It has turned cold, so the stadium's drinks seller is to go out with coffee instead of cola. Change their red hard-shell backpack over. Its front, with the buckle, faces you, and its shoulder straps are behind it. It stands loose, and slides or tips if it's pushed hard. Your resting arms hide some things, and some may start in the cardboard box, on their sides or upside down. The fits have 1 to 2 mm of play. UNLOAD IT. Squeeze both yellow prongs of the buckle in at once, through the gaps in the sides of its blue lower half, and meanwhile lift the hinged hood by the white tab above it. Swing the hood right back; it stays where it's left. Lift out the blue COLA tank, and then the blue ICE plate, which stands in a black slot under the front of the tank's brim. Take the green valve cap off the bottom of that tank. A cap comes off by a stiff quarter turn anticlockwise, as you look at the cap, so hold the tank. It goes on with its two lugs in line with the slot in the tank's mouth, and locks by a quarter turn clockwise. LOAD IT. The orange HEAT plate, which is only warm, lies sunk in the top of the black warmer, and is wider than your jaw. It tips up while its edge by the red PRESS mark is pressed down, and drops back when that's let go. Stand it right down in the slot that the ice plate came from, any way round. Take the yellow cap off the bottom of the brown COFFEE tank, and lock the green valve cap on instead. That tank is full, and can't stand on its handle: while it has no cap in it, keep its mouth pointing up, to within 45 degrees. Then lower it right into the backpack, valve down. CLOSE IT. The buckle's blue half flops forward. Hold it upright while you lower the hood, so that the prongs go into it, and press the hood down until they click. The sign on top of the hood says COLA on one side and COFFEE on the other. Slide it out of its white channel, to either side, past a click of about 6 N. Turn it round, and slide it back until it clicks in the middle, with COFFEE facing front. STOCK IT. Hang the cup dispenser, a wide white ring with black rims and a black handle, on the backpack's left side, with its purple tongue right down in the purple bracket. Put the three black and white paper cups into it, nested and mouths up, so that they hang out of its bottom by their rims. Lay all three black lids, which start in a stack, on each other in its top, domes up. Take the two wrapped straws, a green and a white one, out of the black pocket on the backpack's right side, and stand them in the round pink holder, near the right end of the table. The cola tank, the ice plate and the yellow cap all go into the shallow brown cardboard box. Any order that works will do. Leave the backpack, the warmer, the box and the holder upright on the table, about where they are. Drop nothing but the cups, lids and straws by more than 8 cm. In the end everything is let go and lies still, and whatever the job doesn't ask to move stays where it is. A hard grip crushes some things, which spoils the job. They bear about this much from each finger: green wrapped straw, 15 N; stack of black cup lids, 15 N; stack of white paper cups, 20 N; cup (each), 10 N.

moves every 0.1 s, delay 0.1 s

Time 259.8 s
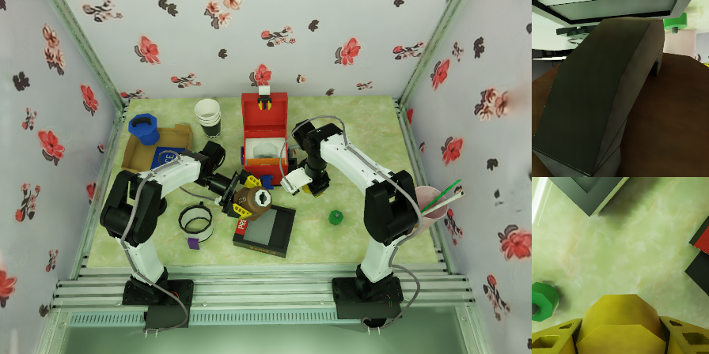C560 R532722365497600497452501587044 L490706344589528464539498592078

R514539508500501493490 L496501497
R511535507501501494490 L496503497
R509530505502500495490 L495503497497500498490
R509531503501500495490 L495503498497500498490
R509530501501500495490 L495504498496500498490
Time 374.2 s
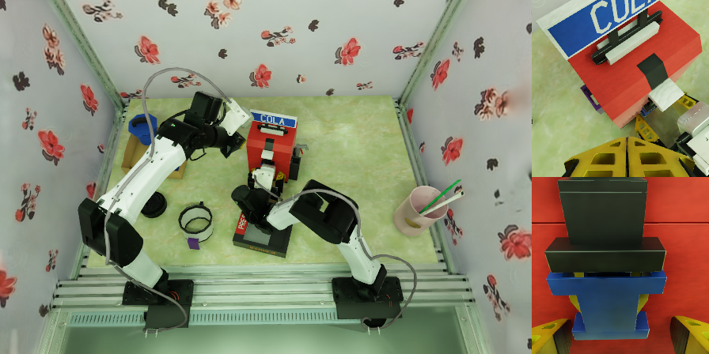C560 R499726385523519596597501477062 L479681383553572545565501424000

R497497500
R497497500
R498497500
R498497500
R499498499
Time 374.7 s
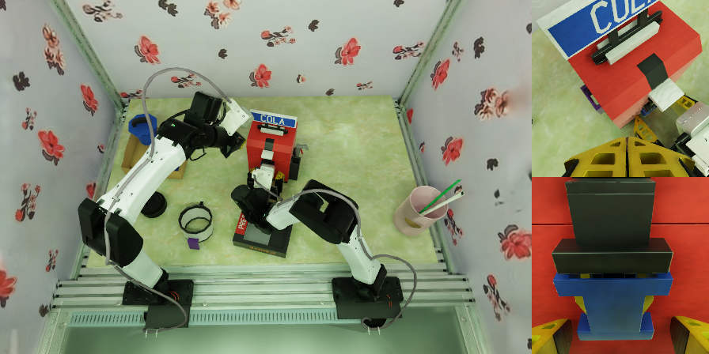C560 R499726385522519596597502477062 L479681383553572545565501424000

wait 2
R499498493 L506503513500496500500
R497496486 L512506527500493499500
R496492473500499502500 L517506538501490499500
R496488461499498503500 L520498544503488497500
R502488467 L515485533506491496500
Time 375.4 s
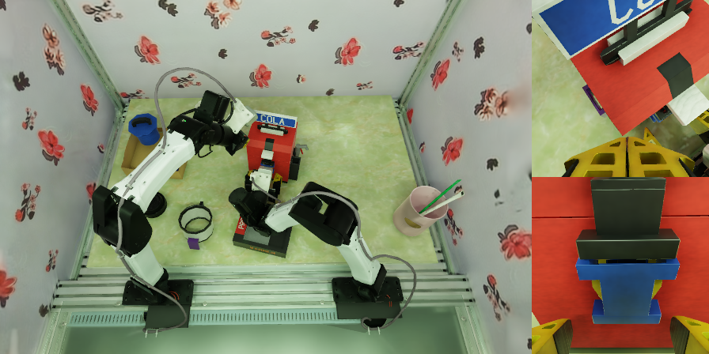C560 R494724380518520596598505481062 L481690392547576545570499429000

R513486468497498505500 L512484519507494495500
R522488468494495508500 L509489508506497496500
R529487473492493512500 L508500504505498497500
R525485482491491517500 L507512500503499498500
R521490490490490519500 L506516498
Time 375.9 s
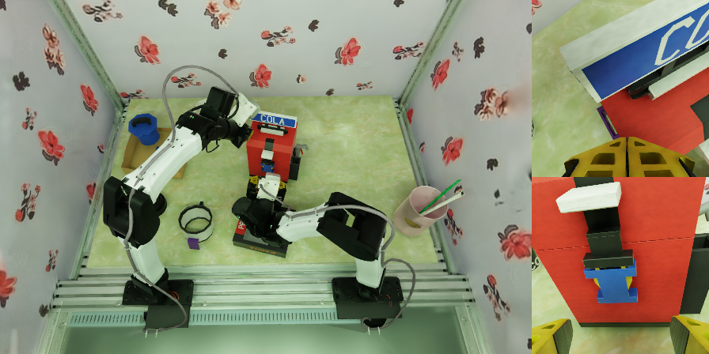C560 R499712369504525597596524489062 L483691398547572551574500432000

R521496494489489518500 L506515497
R523498499488490518492 L505521494
R520498499489489519492 L503527492497500501500
R516497499489488520500 L502527490495500503500
R514498498489487521500 L501527488493500504500
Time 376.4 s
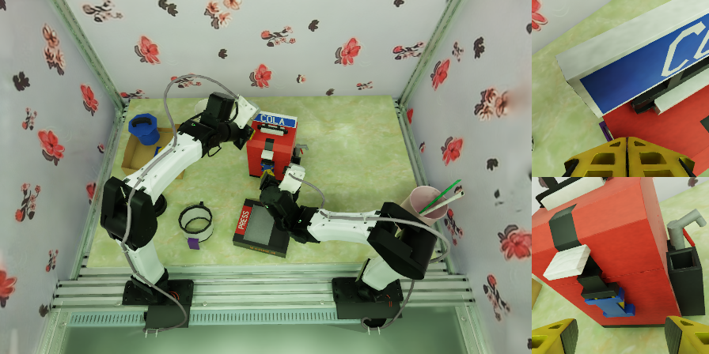C560 R507705371488531594588547495055 L484691400551565557574502432000

R511497498490487521500 L500527487492500505500
R509496498490486521500 L499527486491500505500
R507494498491486521500 L499527486491500505500
R506493498491485522500 L499528485491500505500
R505492498492485523500 L499528485491500505500
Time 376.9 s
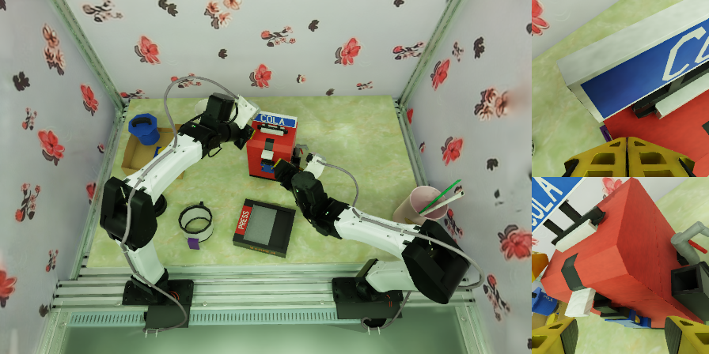C560 R514695375467530590568573501055 L485691401551564558574502432000

R505491498492484523500 L499528485490500505500
R505490498492484524500 L499527484490500506500
R505486499493484525500 L499528484490500506500
R505485499493483525500 L499527484490500506500
R506482500494483526500 L498527485490500505500
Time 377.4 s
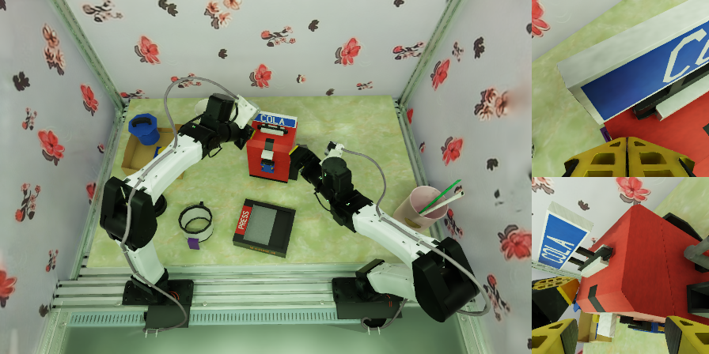C560 R520690378452526584548588500055 L485691401551564558574502432000

R507478501496483527500 L498527485490500505500
R508473502497483528500 L498527485490500506500
R508474504497482528500 L499527485490500506500
R509477507496481527500 L499527485490500506500
R498479513497480524500 L498527485490500506500
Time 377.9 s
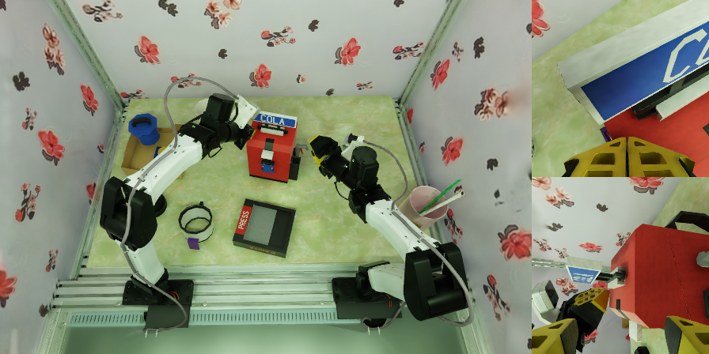C560 R530685383437516576518598494055 L485691401551564558574502433000

R489477516500480521500 L498527485490500505500
R483476515502482517500 L499527485490500505500
R483480510504486512500 L499527485490500506500
R486483507504491507500 L499527485490500506500
R487487505504494505500 L499527485490500506500
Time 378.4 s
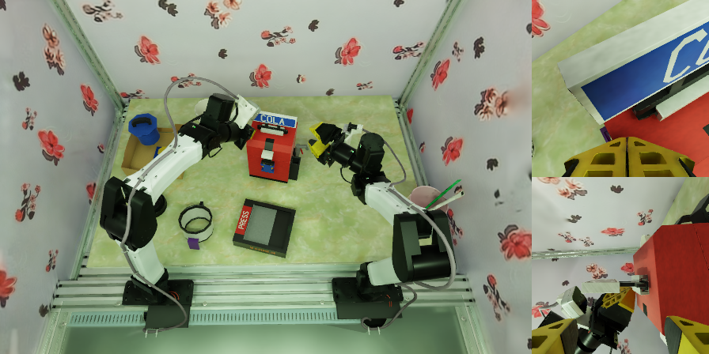C560 R527681390425506566501600492055 L485691401551564558574502433000

R487490505504496503500 L498527485490500506500
R488494505503496502500 L498527485490500506500
R488496506502497502500 L498527485490500506500
R489496507502498502500 L498527485490500506500
R490496506502498502500 L499527484490500506500
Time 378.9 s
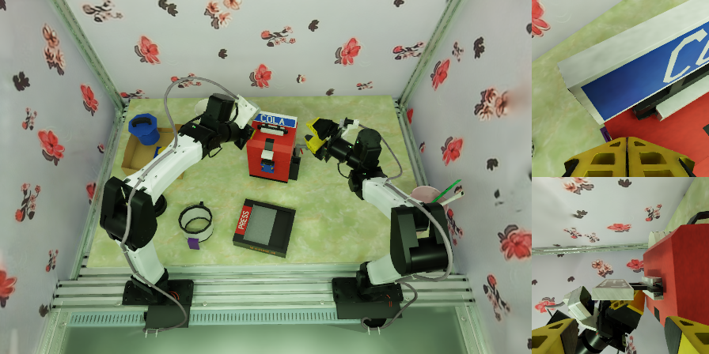C560 R524680392423504564499600493055 L485691401551564558574502433000

R492497505502498501500 L499527484490500506500
R495496504 L498527485490500506500
R497497503 L498527485490500505500
R497498503 L499527484490500505500
R497499503 L499527485490500505500
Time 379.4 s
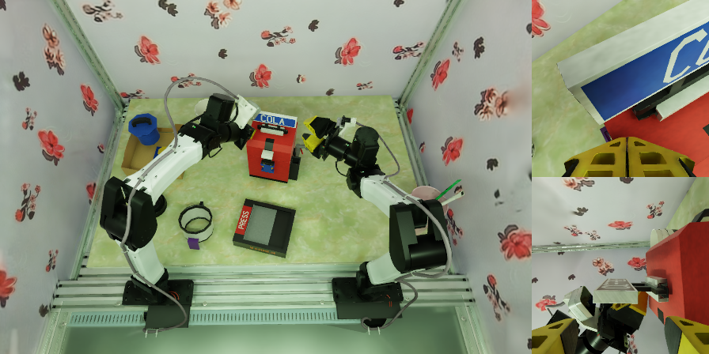C560 R523679392423503563499600493055 L485691401551564558574502433000

R497499503 L498527485490500506500
R497499502 L498527485490500506500
R498498501 L498527484490500506500
R499497500 L498527485490500506500
R499498500 L498527485490500506500
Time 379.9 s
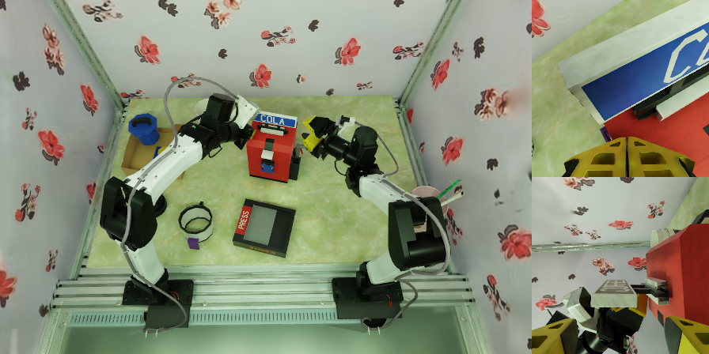C560 R523679393422502563498600494055 L485691401551564558574502433000

L498527484490501506500
L499527484490501506500
L499527484490501506500
L499527485490501506500
R497499501 L498527485490500506500
R495499502500500501500 L498527485490500506500
R494499503 L498527484490501506500
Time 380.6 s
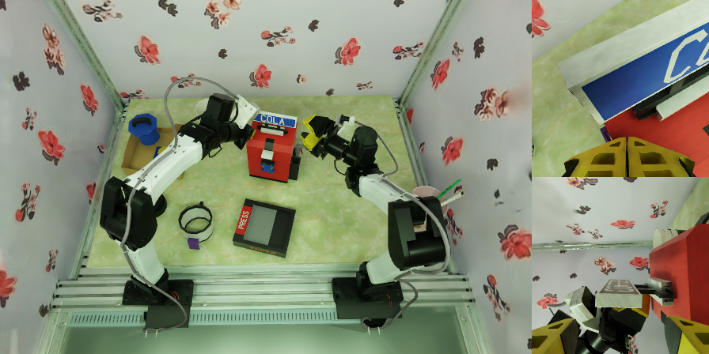C560 R521678393421501562498600495055 L485691401551564558574502433000

R494499504500500501500 L499527484490501506500
R495498505 L499527485490501506500
R496496506501501501500 L498527485490500506500
R498497505 L498527484490500506500
R501499504 L498527485490501506500
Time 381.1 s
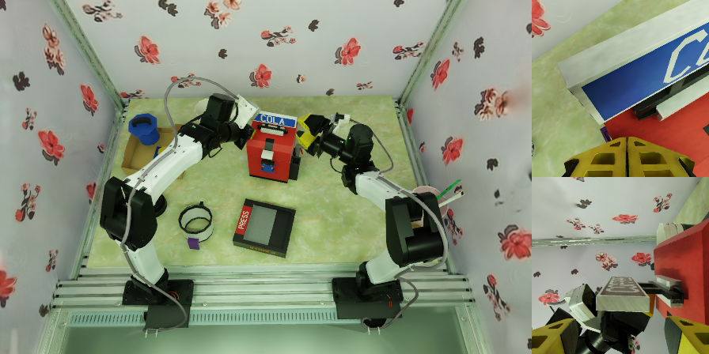C560 R518678394420500560497600496055 L485691401551564558574502433000

R502500503 L498527485490501506500
R503500503 L499527484490501506500
R503501503 L499527484490501506500
R503500503 L498527484490501506500
R502501502 L498527485490500506500
R502501502 L499527484490501506500
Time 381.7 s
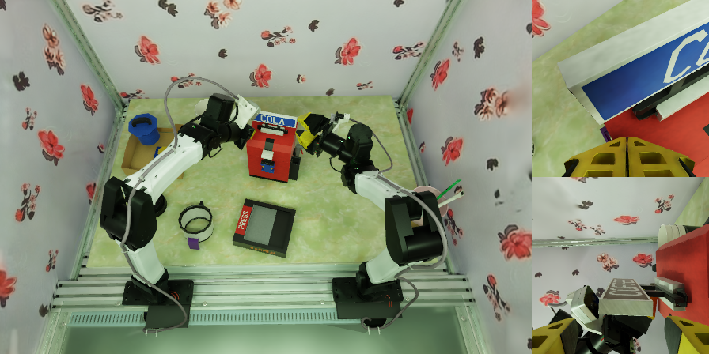C560 R519677394421500561497600496055 L485691401551564558574502433000

L498527485490501506500
L498527485490501506500
L499527484490501506500
L499527484490501506500
R499501501 L498527485490500506500
R497501502 L499527484490501506500
R495501504 L498527485490501506500
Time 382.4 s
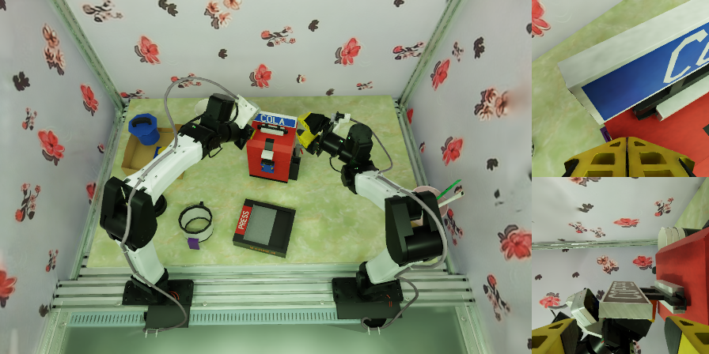C560 R519678395422500562497600495055 L485691401551564558574502433000

R493499505 L498527485490501506500
R494497504 L499527484490501506500
R494496504 L499527484490501506500
R494497505 L498527485490500506500
R494498504 L498527485490500506500
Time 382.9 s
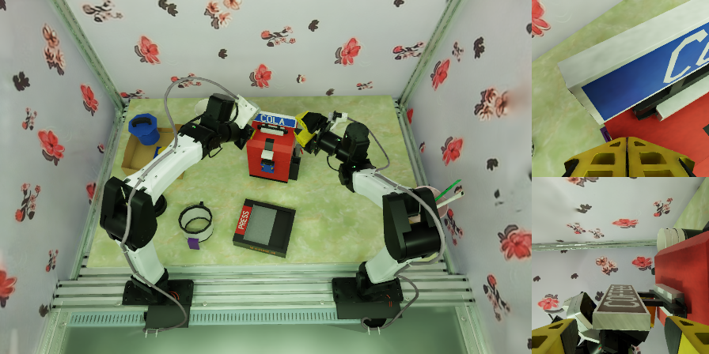C560 R517678397421500562497600495055 L485691401551564558574502433000

R494499504 L499527484490501506500
R493498505 L499527484490501506500
R494497505 L499527484490501506500
R496498503 L498527485490500506500
R498499501 L499527484490501506500
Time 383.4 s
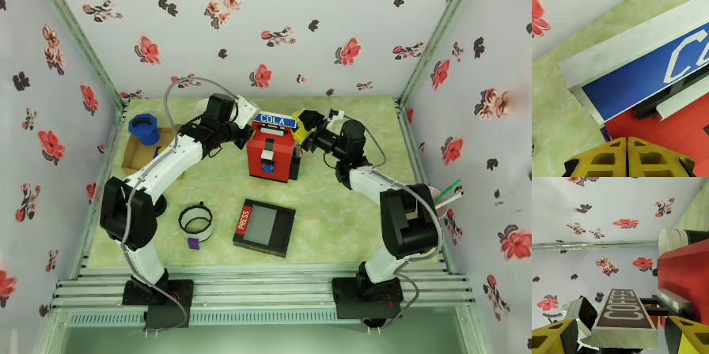C560 R515678398421500562497600496055 L485691401551564558574502433000

L499527485490501506500
L498527485490501506500
L498527484490501506500
L499527484490501506500
L499527485490501506500
L498527484490501506500
L498527485490500506500
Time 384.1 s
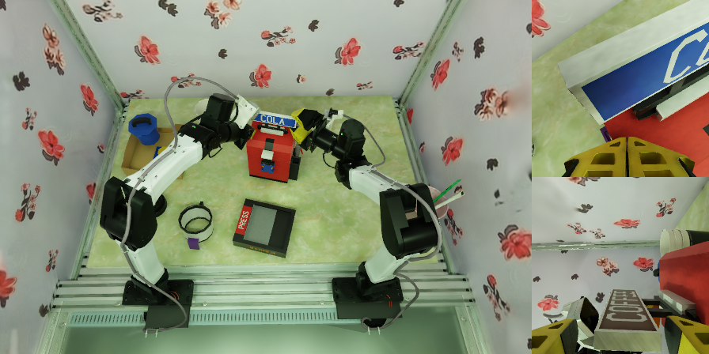C560 R515677398421500562497600496055 L485691401551564558574502433000

L499527484490501506500
R500501500498500500473 L498527484490501506500
R500501500499500500473 L498527485490501506500
R500501500499500500486 L499527484490501506500
R501498499500500500492 L498527484490500506500
R501498499500500500492 L498527484490501506500
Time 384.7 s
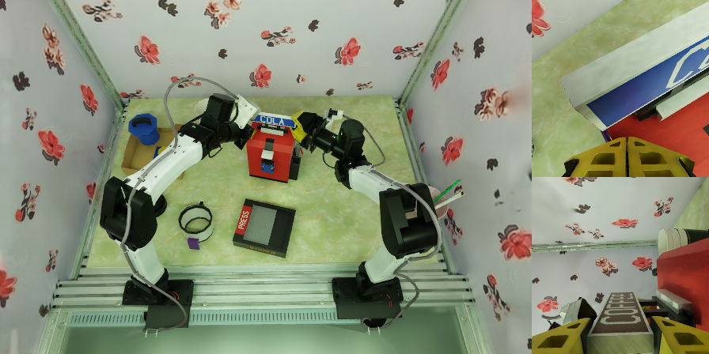C560 R515678398421501562497600494036 L485691401551563558574502433000

R501498499500500500492 L498527484490501506500
L498527484490501506500
L498527484490501506500
L498527484490501506500
L498527484490501506500
L498527484490501506500
L498527484490501506500
L498527484490501506500
L498527484490501506500
L498527484490501506500
R503499499 L499527484490501506500
R506500498 L498527484490501506500
R510501496 L498527484490501506500
R515502495 L498527484490501506500
R525502493 L498527484490501506500
R534502491 L498527484490501506500
R541502489 L498527485490500506500
R541502488 L497527485490500506500
R528502490 L497527485490500506500
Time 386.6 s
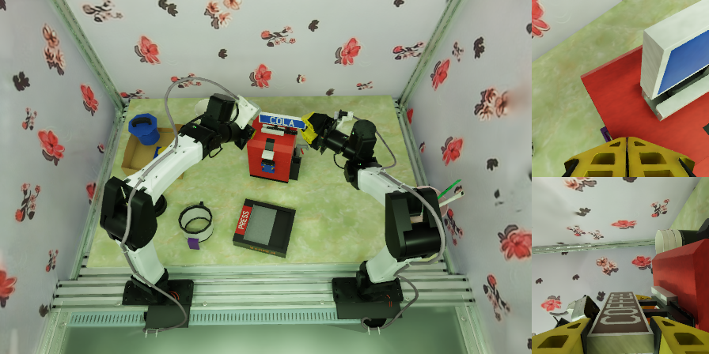C560 R526678397421502561496600492035 L485691401551563558574502433000

R526501491 L497526486490500505500
R523501491 L497526486490500505500
R524501490 L497526486490500505500
R517500492 L497526486490500505500
R514500492 L497526486490500505500
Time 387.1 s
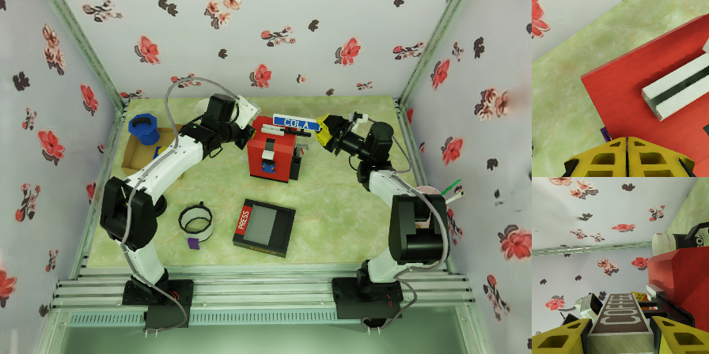C560 R534678395421502561496600492035 L485691401551563558574502433000

R513500492 L497526486490500505500
R514500492 L497526486490500505500
R512501492 L497526486490500505500
R509503491 L497526486490500505500
R507505490 L497526486490500505500
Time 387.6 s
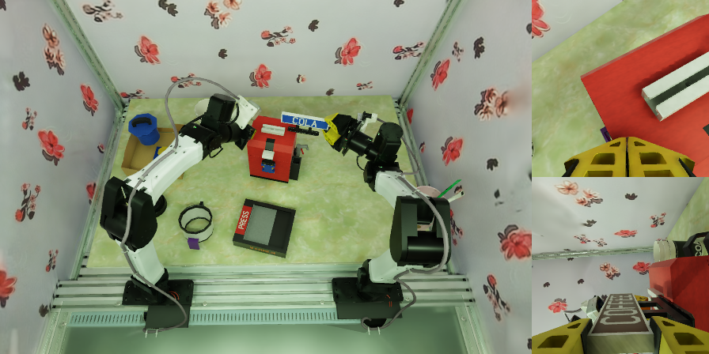C560 R539677396423501564495600493035 L485691401551563558574502433000

R507505489 L497526486490500505500
R504504489 L497526486490500505500
R501504490 L497526486490500505500
R499503491 L497526486490500505500
R499504491 L497526486490500505500
